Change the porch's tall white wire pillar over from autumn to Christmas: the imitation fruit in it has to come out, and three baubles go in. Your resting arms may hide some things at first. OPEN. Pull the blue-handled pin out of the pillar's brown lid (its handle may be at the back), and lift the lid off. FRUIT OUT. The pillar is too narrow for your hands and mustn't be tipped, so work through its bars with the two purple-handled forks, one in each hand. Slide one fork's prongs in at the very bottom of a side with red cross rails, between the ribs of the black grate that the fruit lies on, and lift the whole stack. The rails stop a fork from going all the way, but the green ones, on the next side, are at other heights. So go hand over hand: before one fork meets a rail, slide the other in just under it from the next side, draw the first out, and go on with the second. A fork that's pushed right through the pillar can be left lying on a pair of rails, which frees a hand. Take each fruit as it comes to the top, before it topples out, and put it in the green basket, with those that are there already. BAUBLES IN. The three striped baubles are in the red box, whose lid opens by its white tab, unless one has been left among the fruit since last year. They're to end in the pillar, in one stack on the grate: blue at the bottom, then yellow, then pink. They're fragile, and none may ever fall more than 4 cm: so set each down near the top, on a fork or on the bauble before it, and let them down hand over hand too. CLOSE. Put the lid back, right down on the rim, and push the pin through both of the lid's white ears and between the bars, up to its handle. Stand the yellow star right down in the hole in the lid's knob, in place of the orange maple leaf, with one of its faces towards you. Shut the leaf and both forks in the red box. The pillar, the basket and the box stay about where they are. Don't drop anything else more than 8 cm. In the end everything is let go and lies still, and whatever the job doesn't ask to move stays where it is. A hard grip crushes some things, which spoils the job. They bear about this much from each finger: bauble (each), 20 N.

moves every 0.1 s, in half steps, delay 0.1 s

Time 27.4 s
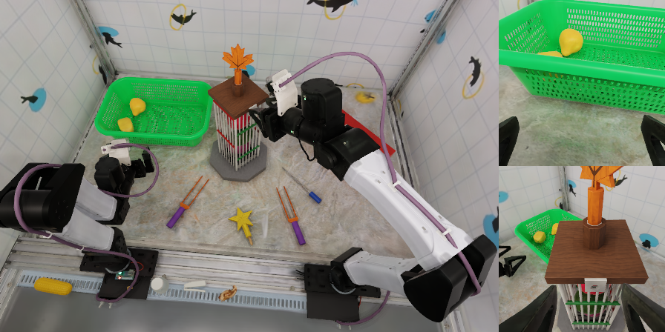C559 R510625362438537569575501566049 L412687376492526596599496509096

R500450519518510510500
R503452517518510510500
R506452517517510508500
R505454516515510509500
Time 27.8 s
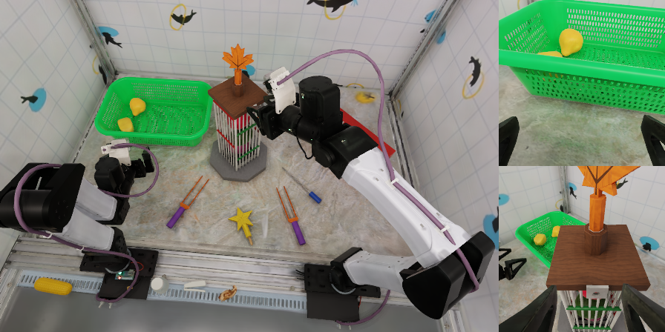C559 R508624363438536570575501566049 L412687376492526596599496509096

R505456516515510509500
R504458514514508508500
R504466510511506507500
R501476506508504505500
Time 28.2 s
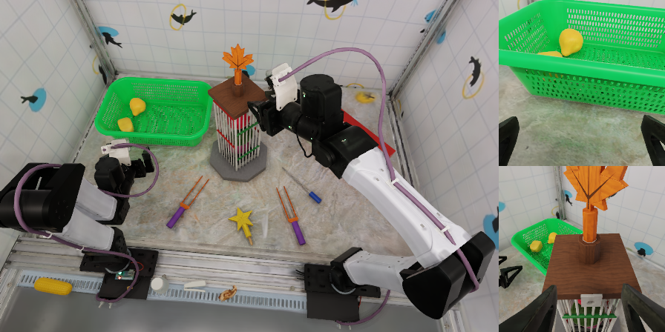C559 R509620365440532573577499564049 L412687376492526596599496509096

R501490502
hold
hold
hold
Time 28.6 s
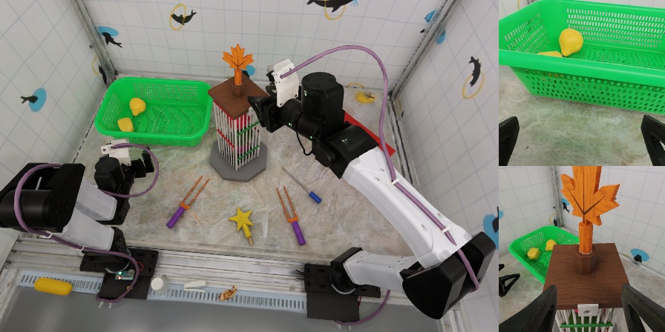C559 R509618366440528575578499562049 L412687376492526596599496509096

hold
R501502497
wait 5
R483504522504500502500
R465506546508500505500
R454520562507500503500
R453530565
R465524553
R473508543504502502500
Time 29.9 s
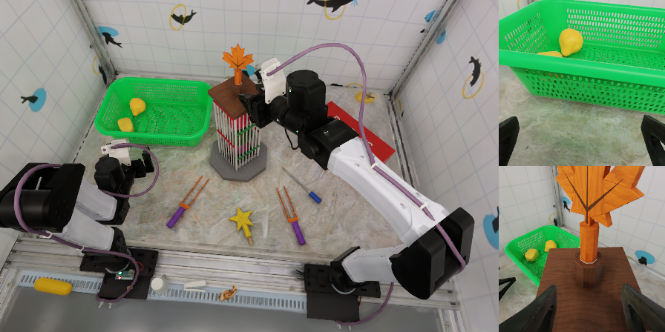C559 R503624373440529574577499563049 L412687376492526596599496509096

R476498537
R479500534
R480508529501502502500
R482512528
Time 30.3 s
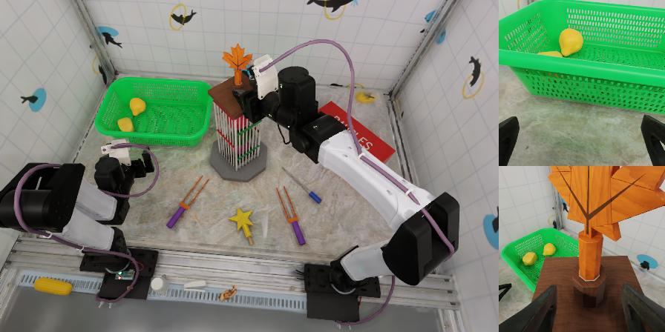C559 R500624377439528575577499563049 L412687376492526596599496509096

R483510525
R484508524500502500500
R484508524
R486508523
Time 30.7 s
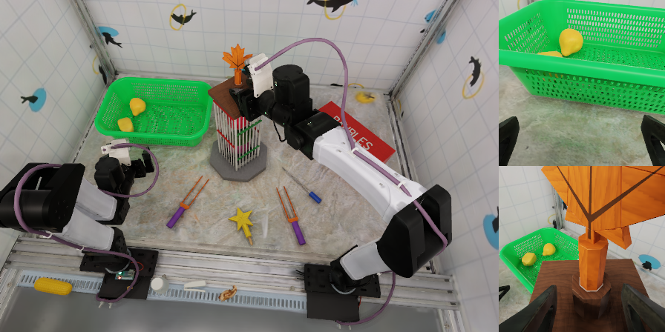C559 R498626379439528574577499563049 L412687376492526596599496509096

R488508519
R492508514
R494506513
R496506512
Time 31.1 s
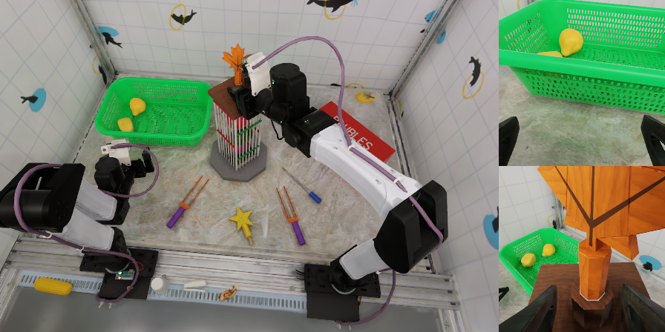C559 R497626381439528574577499563049 L412687376492526596599496509096

R496506512
R496506509
R497504507
hold
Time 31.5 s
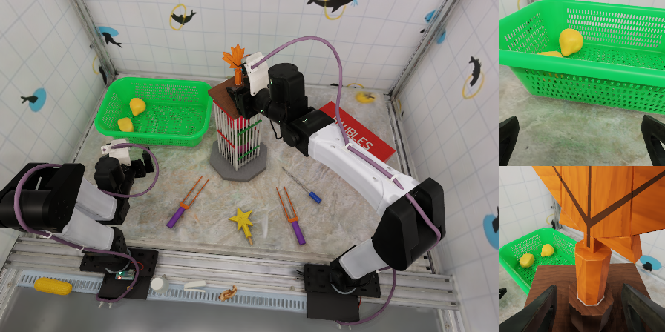C559 R496627382440529575578499563049 L412687376492526596599496509096

hold
hold
hold
hold
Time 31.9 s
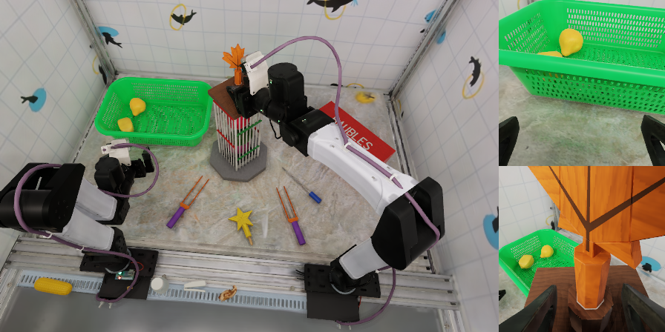C559 R496626382440528575578499563049 L412687376492526596599496509096

hold
R500502500499498498494
R500502500499498498494
R500502500499498498488
R501504497497498499488
R502506499496498498488
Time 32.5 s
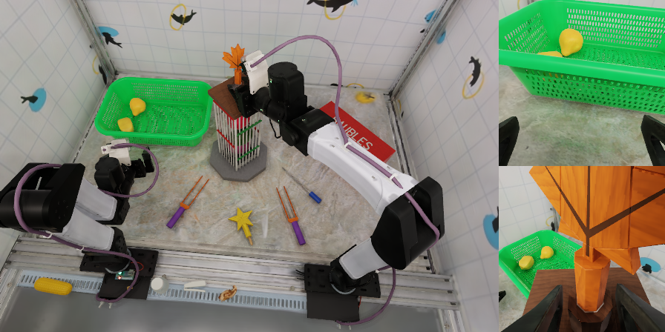C559 R496626382440527575578499563037 L412687376492526596599496509096

R502506499498500497488
R502506499498500497488
R501508497496500498488
R502508499496500498494
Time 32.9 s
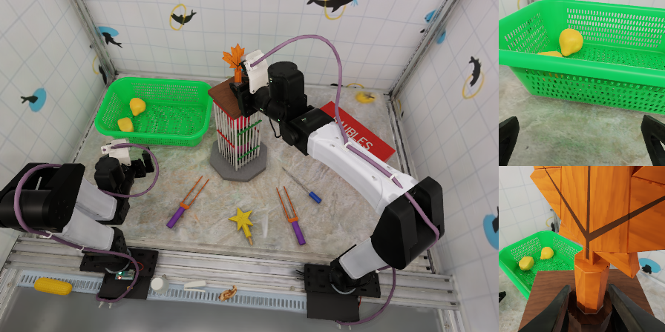C559 R496625382440527575578499563028 L412687376492526596599496509096

R502508499496500498494
R502504496495500496494
R503498493491500494504
R503482493491498494500
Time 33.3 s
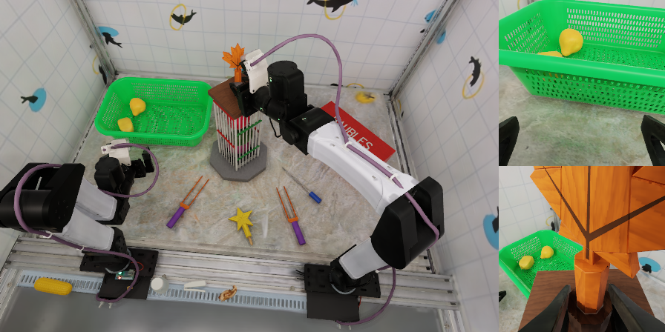C559 R496625382440528575578499563028 L412687376492526596599496509096

R502468492492498495500
R506450499
R509432504503496501500
R516424511508494505500
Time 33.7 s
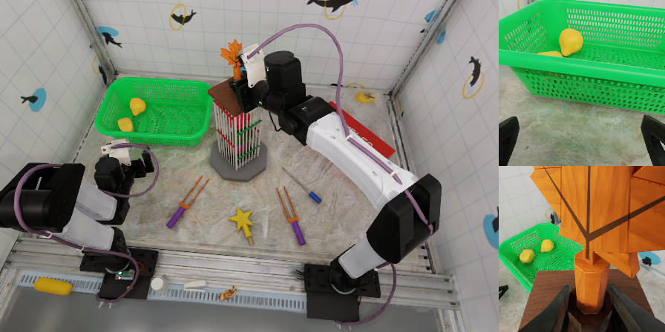C559 R496624383442535573578500562028 L412687376492526596599496509096

R522436524509494506500
R522466531504494502500
R517480532500494500500
R520476535500492500500
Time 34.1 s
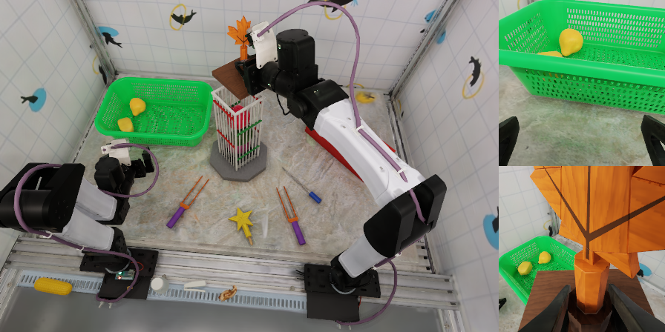C559 R500613387441531574578500562028 L412687376492526596599496509096

R523464540504490502500
R533460553509492504500
R537466559509494504500
R537474567511494503500
